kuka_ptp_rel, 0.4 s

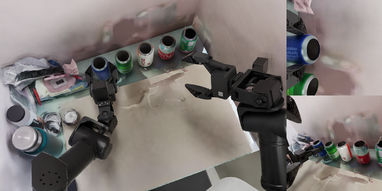R joints 1 -9 -12 -129 -136 12 -77, 468 -165 278, 64 54 -54, -64 0 -77, 86. L joints -59 18 -114 -55 88 -35 36, 668 72 94, 96 -14 -24, -14 -99 0, 61. Camera 206 55 1023, 29 -10 -95, -33 -95 0

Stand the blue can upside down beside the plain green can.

R: GRIP(86.2)
L: PTP_REL {A1 1.86, A2 -2.69, A3 0.80, A4 5.85, A5 1.24, A6 -0.22, A7 -3.32}
L: GRIP(43.9)
